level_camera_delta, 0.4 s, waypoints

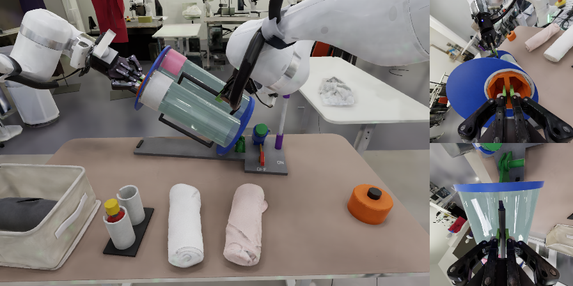R 14 311 713, -52 71 47, -33 35 -88, 15. L -224 275 733, 85 52 -9, -38 49 -78, 11. Camera 568, -1 57 82, 100 2 0

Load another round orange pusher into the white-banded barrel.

R500500500499499500485 L500500500500500500519
